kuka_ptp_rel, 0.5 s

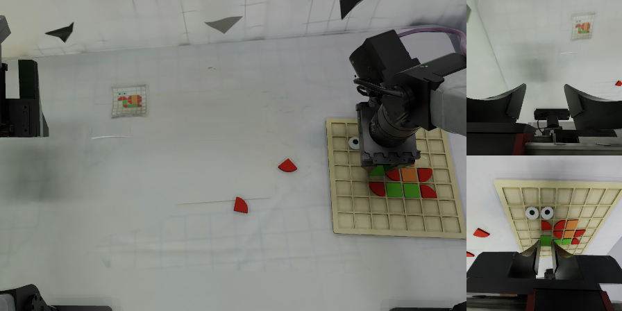R joints 23 96 58 -44 10 23, 260 -216 39, 18 -11 -98, -2 -99 11, 24. L joints 10 76 63 -52 5 9, 275 349 148, 42 -1 -91, -1 -100 0, 87. Camera 6 11 682, 39 2 -92, 1 -100 -2

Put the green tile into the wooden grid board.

R: PTP_REL {A1 0.23, A2 0.52, A3 -0.20, A4 -0.19, A5 0.21, A6 0.08}
R: GRIP(21.7)
